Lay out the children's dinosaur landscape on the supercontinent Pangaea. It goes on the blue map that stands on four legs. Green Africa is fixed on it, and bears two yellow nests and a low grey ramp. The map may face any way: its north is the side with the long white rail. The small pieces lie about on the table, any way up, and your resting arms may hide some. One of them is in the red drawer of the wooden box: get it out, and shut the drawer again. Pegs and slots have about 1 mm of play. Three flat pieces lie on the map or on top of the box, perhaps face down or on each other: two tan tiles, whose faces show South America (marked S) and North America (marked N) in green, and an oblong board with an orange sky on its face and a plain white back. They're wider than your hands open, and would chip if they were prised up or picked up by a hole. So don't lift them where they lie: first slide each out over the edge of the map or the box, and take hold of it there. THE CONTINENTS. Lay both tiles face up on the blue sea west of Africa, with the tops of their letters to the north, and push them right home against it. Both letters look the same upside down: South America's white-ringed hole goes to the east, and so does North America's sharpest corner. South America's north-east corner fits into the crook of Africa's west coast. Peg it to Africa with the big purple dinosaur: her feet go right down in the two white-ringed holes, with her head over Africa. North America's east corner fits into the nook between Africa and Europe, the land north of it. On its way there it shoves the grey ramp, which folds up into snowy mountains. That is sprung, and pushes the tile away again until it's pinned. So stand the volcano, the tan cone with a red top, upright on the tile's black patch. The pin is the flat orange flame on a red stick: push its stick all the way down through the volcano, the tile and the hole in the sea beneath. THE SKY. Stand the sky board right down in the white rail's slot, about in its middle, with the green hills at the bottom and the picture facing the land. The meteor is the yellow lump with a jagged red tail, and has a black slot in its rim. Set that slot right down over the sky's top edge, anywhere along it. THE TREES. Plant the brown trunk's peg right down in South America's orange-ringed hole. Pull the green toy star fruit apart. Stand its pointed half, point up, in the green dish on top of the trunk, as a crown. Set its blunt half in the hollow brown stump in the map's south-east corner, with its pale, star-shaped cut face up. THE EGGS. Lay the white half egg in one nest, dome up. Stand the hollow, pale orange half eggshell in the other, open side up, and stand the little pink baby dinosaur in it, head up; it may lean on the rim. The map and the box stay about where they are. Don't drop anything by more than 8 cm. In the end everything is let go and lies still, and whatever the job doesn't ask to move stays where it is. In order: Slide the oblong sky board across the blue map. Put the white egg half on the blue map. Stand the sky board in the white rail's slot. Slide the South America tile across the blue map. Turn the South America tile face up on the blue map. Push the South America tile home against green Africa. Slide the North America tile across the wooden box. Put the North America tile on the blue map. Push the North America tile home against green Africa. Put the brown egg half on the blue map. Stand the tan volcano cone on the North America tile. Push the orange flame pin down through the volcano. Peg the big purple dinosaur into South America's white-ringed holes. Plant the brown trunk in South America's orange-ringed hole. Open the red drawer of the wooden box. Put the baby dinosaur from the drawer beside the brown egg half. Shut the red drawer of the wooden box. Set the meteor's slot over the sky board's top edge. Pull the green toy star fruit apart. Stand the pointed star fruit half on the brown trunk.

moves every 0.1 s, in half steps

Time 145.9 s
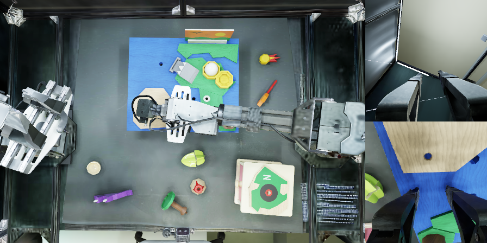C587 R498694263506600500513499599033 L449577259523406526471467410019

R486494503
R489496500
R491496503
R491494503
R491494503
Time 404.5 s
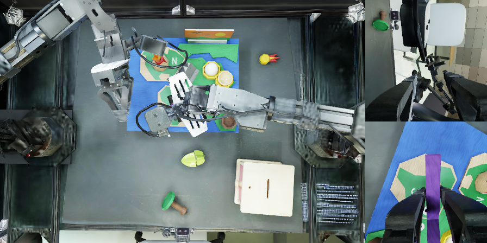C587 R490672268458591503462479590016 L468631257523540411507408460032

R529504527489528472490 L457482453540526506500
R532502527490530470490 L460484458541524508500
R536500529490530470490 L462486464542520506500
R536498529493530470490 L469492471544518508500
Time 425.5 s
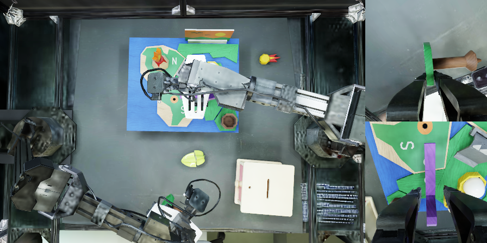C587 R507675277502600500503500600027 L485691194482597515579524444006

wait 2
R503482500497498503500 L500472503
R504466501494494503500 L501442507503502500495
R506462503491490506500 L500436531511504500495
R506468503489488508500 L499446559521506502495
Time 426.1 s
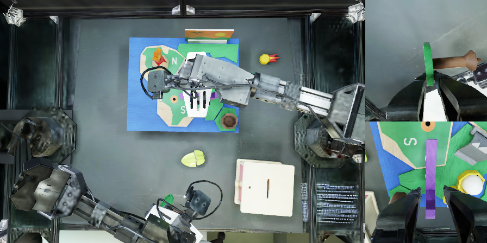C587 R508671277501600496499504600027 L485683197482596519578526443006

R506476503487488507500 L500456572527508502495
R506482503486486508500 L500468581528508503495
R506484500486484511500 L500476583531510503495
R506488500486484511500 L498486578530508505495
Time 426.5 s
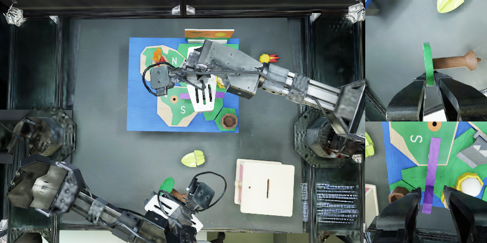C587 R508668278496599488489511599027 L485677210482592536574536443006

R509494497484484510500 L493492582532508507495
R511500497483484511500 L490496585534510509495
R510502499484486510500 L491498573530510507495
R509500497484486513500 L491494576531510509495
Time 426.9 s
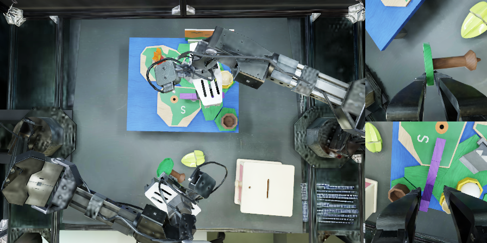C587 R509667278491597479479518596027 L485676223482583552569549446006

R510502496483484514500 L490494582534512512495
R509502497486486511500 L491496571528510512495
R507502499486488514500 L492494572531512512495
R507504496484484518500 L489490578534514515495
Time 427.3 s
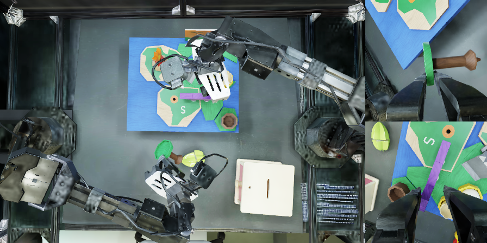C587 R510666279484594470468523592027 L484674235481572567561562451006

R506502497487490515500 L491492562527512510495
R506504500487490515500 L489488564527512513495
R507504499486486520500 L489484572534516517495
R507506502484486527500 L488480579538518522495
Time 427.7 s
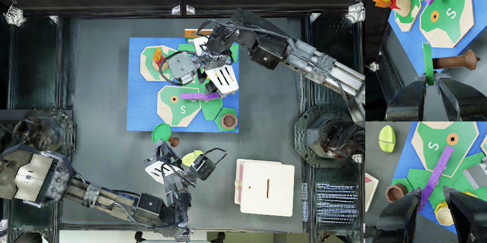C587 R510666279476589463457525587027 L482671247483558580551575457006

R506506506484490529500 L490478579539520523495
R504508507485492531500 L491478573538520525495
R504510507485494531500 L492480566538520525495
R504514510487498532500 L494482559536520526495
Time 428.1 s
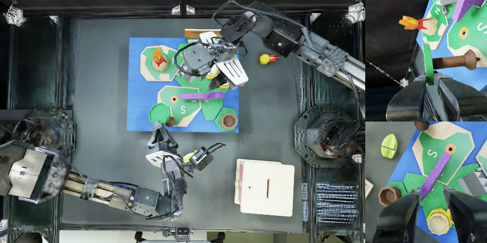C587 R511666281463582456448521583027 L481667257486540590537587467006

R504516516490502532500 L495484555536520529495
R505518520493504532500 L498490549534520532495
R505520523494506534500 L499494545534520532495
R508520526494510531500 L507504538532520533495
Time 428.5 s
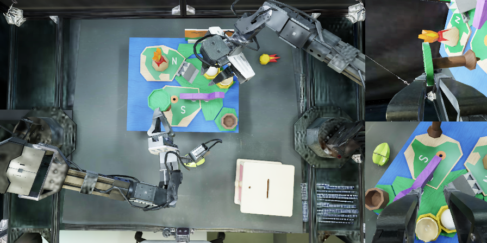C587 R512668286445570454445510583027 L481664267493518598515597483006

R510520527495512530500 L512510536531520534495
R508518520497512520500 L521520521522514526495
R507516510497508511500 L524530513515506516495
R504512501496506507500 L523532506510504510495
